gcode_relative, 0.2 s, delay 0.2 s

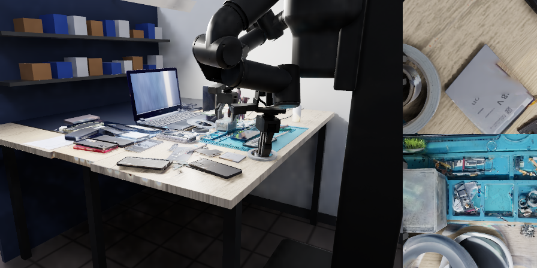R 365 -111 64, 3 -2 -100, 100 -2 3, 63. L 90 137 26, 7 2 -100, 67 -74 3, 18. Camera -266 1089 352, 52 -82 -26, -84 -54 0

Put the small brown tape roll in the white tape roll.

T1 G91 G1 X-0.5 Y0.9 Z0.2 A0.0 B0.0 C0.1 S75.6
T2 G91 G1 X0.0 Y0.0 Z0.0 A0.0 B0.0 C0.0 S16.6
